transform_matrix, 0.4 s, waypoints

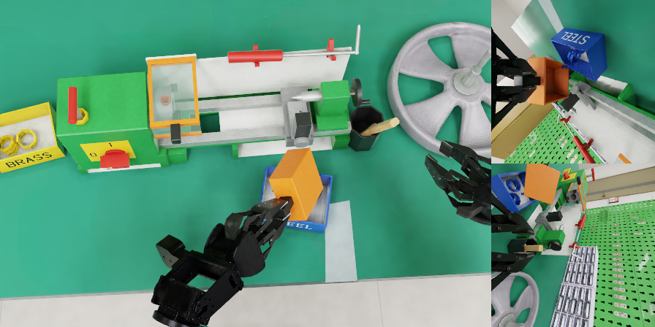R 474 -283 191, 76 60 -24, 62 -78 0, 29. L 401 -22 159, 68 -67 -31, 63 31 71, 16. Camera 139 38 1089, 35 -1 -94, -3 -100 0
right matrix: 0.187 0.622 0.760 0.474 0.152 -0.783 0.603 -0.283 0.971 0.003 -0.241 0.191; gripper: 0.029
left matrix: 0.380 0.632 0.676 0.401 0.677 0.307 -0.668 -0.022 -0.630 0.712 -0.311 0.159; gripper: 0.016

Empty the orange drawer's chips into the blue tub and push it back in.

right matrix: 0.187 0.622 0.761 0.474 0.152 -0.783 0.603 -0.283 0.971 0.003 -0.241 0.192; gripper: 0.032
left matrix: 0.216 0.652 0.727 0.404 0.575 0.517 -0.634 -0.009 -0.790 0.554 -0.263 0.153; gripper: 0.000
